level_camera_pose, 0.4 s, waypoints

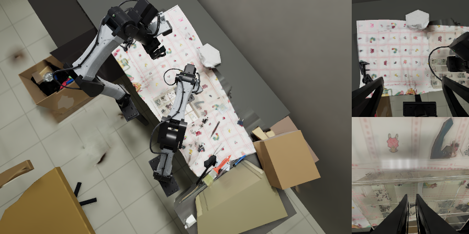R 37 958 276, -3 100 -6, 51 -3 -86, 15. L -79 712 449, 39 89 23, 49 1 -87, 98. Camera 1016, 0 98 18, 100 0 0
R509739319497600494551497414015 L480678362539589523549501413098

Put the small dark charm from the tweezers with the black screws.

R527733285498600499549500413016
